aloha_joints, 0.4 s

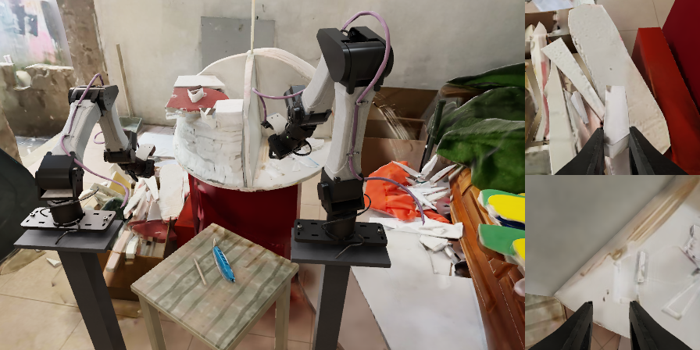R joints 20 88 33 4 -12 -20, 319 -156 645, 51 42 -75, 68 -73 6, 26. L joints 7 161 83 32 11 11, 548 340 421, 71 -12 -70, -16 -99 1, 17. Camera -647 -187 1158, 85 6 -52, 7 -100 0
[0.115, 2.803, 1.449, 0.562, 0.200, 0.185, 0.19, 0.354, 1.534, 0.582, 0.072, -0.214, -0.350, 0.29]

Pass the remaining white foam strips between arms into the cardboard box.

[0.091, 3.025, 1.791, 0.451, 0.037, 0.034, 0.00, 0.337, 1.689, 0.687, 0.057, -0.118, -0.288, 0.29]
